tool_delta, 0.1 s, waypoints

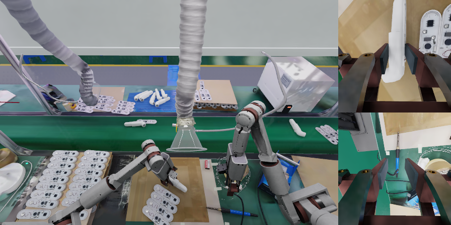R 223 627 234, 6 98 -20, 13 19 97, 32. L 13 772 325, 27 96 3, -53 18 -83, 28. Base. Camera 812, 0 70 72, 100 0 0

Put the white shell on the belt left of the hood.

R500497500500500500501 L501500489501500500494 B500500499
